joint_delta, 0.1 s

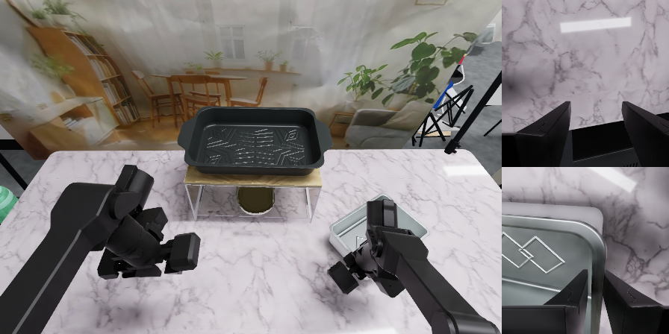R joints -10 84 48 -34 1 136, 304 -277 57, 33 -8 -94, -51 82 -25, 11. L joints -5 80 76 -84 15 -5, 225 157 183, 0 -26 -97, 0 -97 26, 43. Camera 12 -13 721, 68 1 -73, 1 -100 -1

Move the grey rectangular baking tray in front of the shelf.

R500500500501500500489 L500500500500500500501
